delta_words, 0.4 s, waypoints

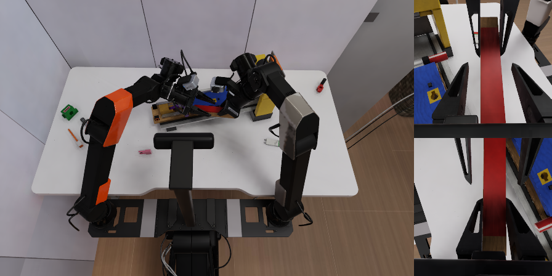R 63 722 478, -53 85 7, 25 8 96, 26. L 26 722 488, 92 29 -27, -25 -9 -96, 53. Camera 896, 2 89 46, 100 -2 0

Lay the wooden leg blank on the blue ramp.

R right 0 close 26 L right 8 down 3 near 3 tipaway 0 close 40
